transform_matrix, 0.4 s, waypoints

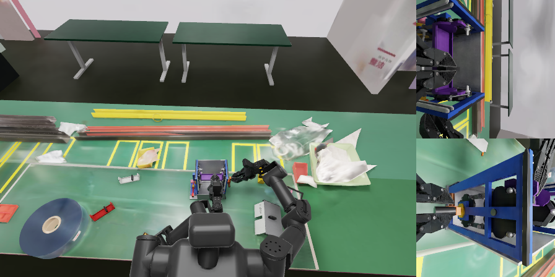R 538 -151 150, -4 71 -71, 100 6 0, 18. L 486 -24 254, 96 5 -28, 5 -100 -1, 8. Camera -105 0 1324, 64 2 -77, 4 -100 1
right matrix: -0.046 0.998 -0.040 0.538 0.704 0.060 0.708 -0.151 0.709 0.005 -0.705 0.150; gripper: 0.018
left matrix: 0.277 0.050 0.960 0.486 0.009 -0.999 0.049 -0.024 0.961 -0.005 -0.277 0.254; gripper: 0.008

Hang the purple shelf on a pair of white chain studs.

right gripper: 0.009
left matrix: 0.275 0.052 0.960 0.494 0.013 -0.999 0.050 -0.024 0.961 -0.002 -0.276 0.256; gripper: 0.000
